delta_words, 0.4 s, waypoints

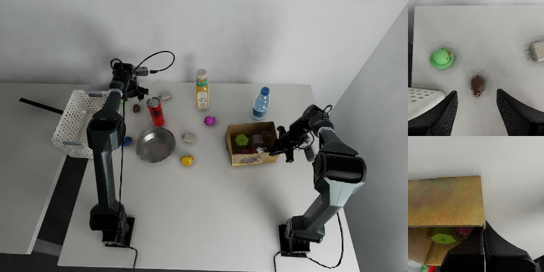R 257 847 442, -43 90 -5, 7 -3 -100, 3. L -317 849 715, -12 95 28, 99 11 6, 56. Camera 939, -1 85 52, 100 1 0

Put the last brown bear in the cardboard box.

R left 1 up 1 near 2 tipnear 1 close 3 L left 4 down 1 near 2 ccw 1 tipleft 1 open 1
